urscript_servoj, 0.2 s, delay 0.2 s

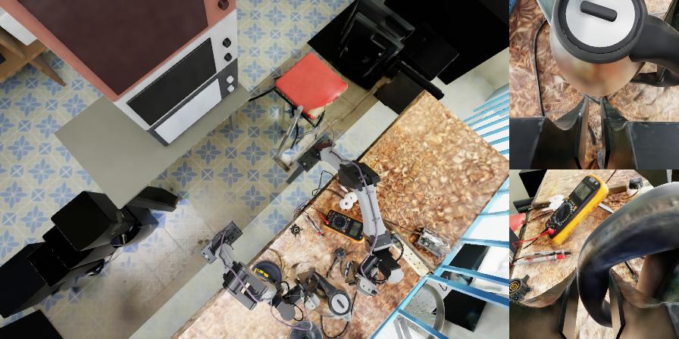R joints 9 115 48 69 -75 10, 367 -98 130, 12 99 1, 98 -11 -14, 30. L joints -26 125 108 -20 44 27, 467 -24 178, 22 -87 -44, -97 -25 1, 13. Camera 22 -125 1271, -13 13 -98, 68 73 0
servoj([0.1494, 2.0138, 0.8381, 1.2036, -1.3049, 0.1703]) # right
rq_move(168) # right
servoj([-0.4552, 2.1830, 1.8908, -0.3562, 0.7599, 0.4708]) # left
rq_move(217) # left

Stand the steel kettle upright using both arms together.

servoj([0.1282, 2.0931, 0.8047, 1.3165, -1.3415, 0.1927]) # right
rq_move(255) # right
rq_move(220) # left
